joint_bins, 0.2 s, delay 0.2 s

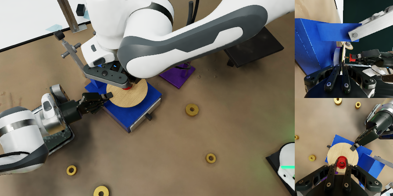R joints 11 32 39 -97 -22 121 -80, 484 -74 183, -1 0 -100, 70 71 -1, 33. L joints 0 50 -35 -111 -104 124 74, 484 -6 132, 2 -100 -3, 1 -3 100, 5. Camera 136 4 788, 39 -18 -90, -42 -91 0

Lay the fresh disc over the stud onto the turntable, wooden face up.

128 130 128 127 127 130 129 0 128 128 128 128 128 128 128 1
